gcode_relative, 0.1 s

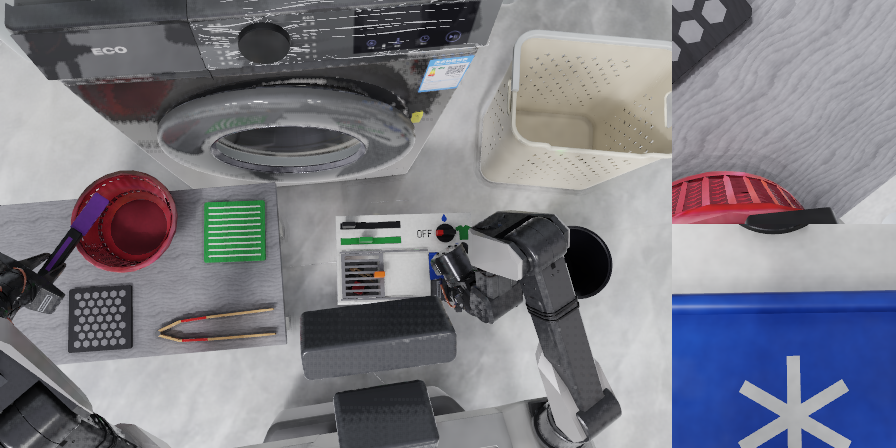R 221 -229 298, 19 -3 -98, -11 -99 0, 35. L 343 478 553, 47 -13 -87, 65 72 24, 20. Camera 196 25 1400, 17 -2 -99, -14 -99 0

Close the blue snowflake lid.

T1 G91 G1 X-0.8 Y-0.4 Z8.4 A-0.1 B0.2 C0.0 S35.6
T2 G91 G1 X2.9 Y18.4 Z-17.2 A-1.2 B0.7 C7.0 S0.0
